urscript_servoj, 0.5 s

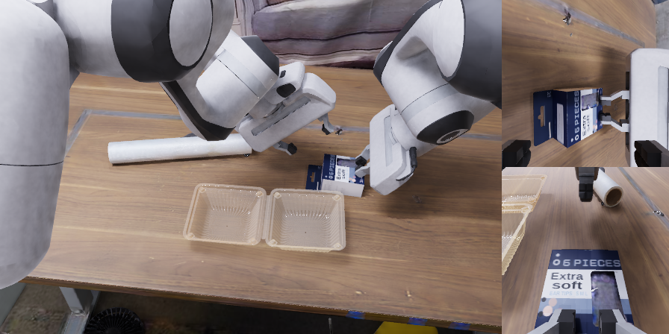R joints 10 38 -8 -111 66 132 -90, 598 -147 51, 5 62 -78, 100 -7 0, 17. L joints -13 39 -5 -102 -61 132 80, 604 -36 107, -7 -70 -71, -7 -70 71, 78. Camera -114 9 717, 71 7 -70, 10 -99 1
servoj([0.1808, 0.6685, -0.1457, -1.9295, 1.1473, 2.2986, -1.5741]) # right
rq_move(199) # right
servoj([-0.2293, 0.6746, -0.0868, -1.7826, -1.0646, 2.2990, 1.3940]) # left
rq_move(0) # left

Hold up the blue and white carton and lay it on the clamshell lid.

servoj([0.1484, 0.6899, -0.1537, -1.9216, 1.1342, 2.2846, -1.5993]) # right
rq_move(191) # right
